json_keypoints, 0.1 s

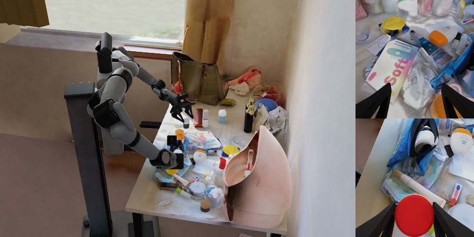R 245 -229 154, 9 70 -71, 99 -14 -1, 43. L 377 170 108, 45 -77 -45, -86 -51 1, 61. Camera 97 -1530 1287, 11 82 -56, 99 -13 0
{"right": {"points": [233.6, -313.7, 238.8, 213.2, -225.1, 154.4, 275.9, -233.7, 153.9]}, "left": {"points": [323.2, 262.3, 162.1, 342.5, 149.4, 108.2, 412.0, 190.7, 107.1]}}

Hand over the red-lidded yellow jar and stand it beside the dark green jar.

{"right": {"points": [244.8, -301.7, 248.3, 229.7, -213.6, 164.1, 281.5, -220.3, 164.0]}, "left": {"points": [328.6, 253.0, 168.1, 344.2, 138.9, 115.1, 415.8, 178.2, 114.5]}}
